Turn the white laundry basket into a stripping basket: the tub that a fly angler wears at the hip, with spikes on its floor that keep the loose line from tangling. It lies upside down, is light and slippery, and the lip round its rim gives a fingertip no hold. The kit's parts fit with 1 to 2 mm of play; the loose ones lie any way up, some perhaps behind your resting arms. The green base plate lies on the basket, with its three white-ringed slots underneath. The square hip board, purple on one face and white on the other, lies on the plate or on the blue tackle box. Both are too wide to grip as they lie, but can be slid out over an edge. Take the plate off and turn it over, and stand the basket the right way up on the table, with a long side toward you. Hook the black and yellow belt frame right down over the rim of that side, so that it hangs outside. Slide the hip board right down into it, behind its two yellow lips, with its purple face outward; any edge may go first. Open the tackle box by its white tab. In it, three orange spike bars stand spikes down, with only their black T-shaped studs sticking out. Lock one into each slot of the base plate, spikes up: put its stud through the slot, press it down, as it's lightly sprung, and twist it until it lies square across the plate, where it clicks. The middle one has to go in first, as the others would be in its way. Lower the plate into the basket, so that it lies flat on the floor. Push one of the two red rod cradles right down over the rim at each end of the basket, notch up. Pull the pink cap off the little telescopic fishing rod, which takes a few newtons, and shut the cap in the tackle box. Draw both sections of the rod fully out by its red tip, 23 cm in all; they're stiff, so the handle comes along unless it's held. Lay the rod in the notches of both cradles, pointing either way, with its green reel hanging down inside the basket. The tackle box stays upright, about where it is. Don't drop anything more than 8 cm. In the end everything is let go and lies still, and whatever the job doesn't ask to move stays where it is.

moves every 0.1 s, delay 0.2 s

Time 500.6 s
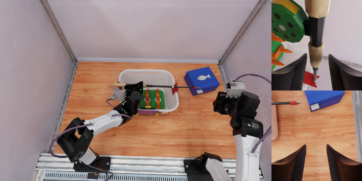C559 R604682339506558581600500492039 L506696375505528596504404528042

L499500488
L498496479
L498492471
L496492468
L493487472498497502500
L491482477497496503500
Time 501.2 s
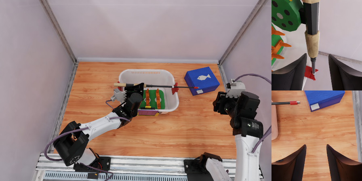C559 R604682339506558581600500492039 L508692369509528596504404527042

L490473480497496504500
L490461484498496504500
L485466487499498507500
L478481490498499511500
L471500492496501516500
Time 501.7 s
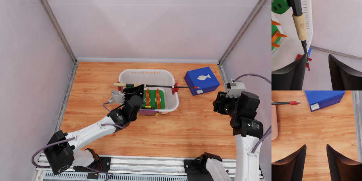C559 R604682339506558581600500492039 L507680360510528595503404528042

L469510494495503520500
L468511495495505522500
L468513494495507523500
L470516492494508524500
L471520492494509524500
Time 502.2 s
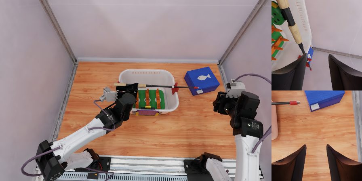C559 R604682339506558581600500492039 L498674358508530595514405528042

L473522492493509524500
L474523492493509524500
L475522492493509523500
L476521492493509522500
L475520492494509522500
